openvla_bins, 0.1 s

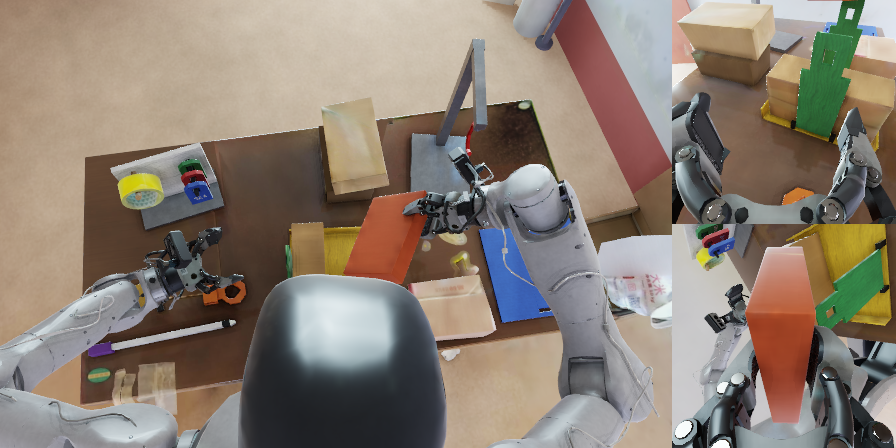R 150 -13 1015, -73 9 68, 59 58 55, 39. L -218 63 1101, 89 -39 22, 45 84 -31, 99. Camera 1224, 1 -35 -93

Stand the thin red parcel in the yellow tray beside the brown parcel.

118 129 131 125 133 116 0 128 128 128 128 128 128 211
